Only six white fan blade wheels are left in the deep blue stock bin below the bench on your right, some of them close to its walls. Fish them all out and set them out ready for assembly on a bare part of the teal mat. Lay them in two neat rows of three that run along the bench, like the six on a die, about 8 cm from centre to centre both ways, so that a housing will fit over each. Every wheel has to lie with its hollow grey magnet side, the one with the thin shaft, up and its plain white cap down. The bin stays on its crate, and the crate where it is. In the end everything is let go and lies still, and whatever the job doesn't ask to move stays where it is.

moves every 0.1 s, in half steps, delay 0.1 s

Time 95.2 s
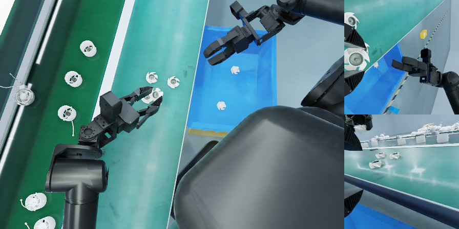C577 R530682343419543461544590507062e619605325 L488663305566545560569495428037e447639182

R588596540539494462500 L550568511473522544490
R588594540539494462500 L538574505477516534490
R591594540540494463500 L521578502483510527490
R593592536540494466500 L508568497489506515490
R593592533540494466500 L507548500496504508490
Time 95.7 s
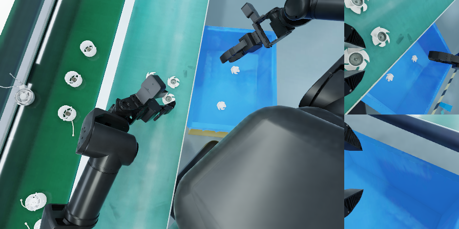C577 R554708354441579481569561540062e623597324 L497682306554574540560500420037e444635201

R595592532540494463500 L498534501e513510501
R592592532543496464500 L504520499e513510501
R578594522541498468500 L503510498
R563596516537500473500
R533582515529502482500e498584450
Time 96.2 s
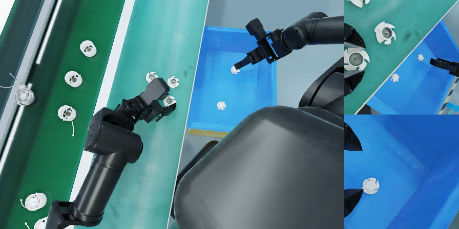C577 R577733363471595514579516559062e625604319 L497688306552576538559501419037e445637202

R513570515521502488500
R502544516513502493500
R497526512508502497500
R498510511
R499502506
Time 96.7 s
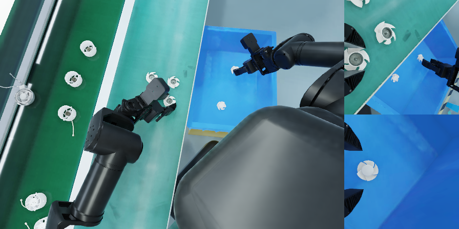C577 R580747365480594527580500560062e623618311 L497688306552576539559501419037e445637202

R502498506
R500498507
R501500504
R501498504
hold
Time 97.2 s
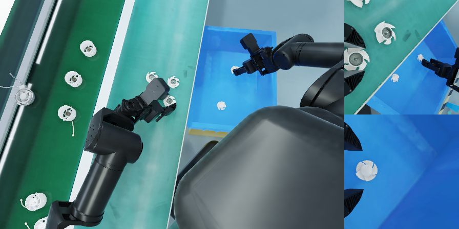C577 R580747365480594527580500559062e623619311 L497688306552576539559501419037e445637202

hold
R499514506 L500498500498500501527
R497528510 L500496500498500501527
R493540507 L503482500502500499521
R494544509 L503468500504500499508
R496536508 L499446496510500500500
